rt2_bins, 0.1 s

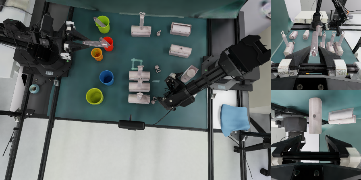R -83 -252 124, 68 -53 -51, 62 78 1, 65. L 0 212 260, 1 -99 -15, -100 -1 0, 19. Camera -315 -9 901, 20 1 -98, 8 -100 1

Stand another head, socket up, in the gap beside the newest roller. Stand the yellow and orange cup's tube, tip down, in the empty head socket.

0 127 128 126 128 128 132 0 128 128 128 128 128 128 255
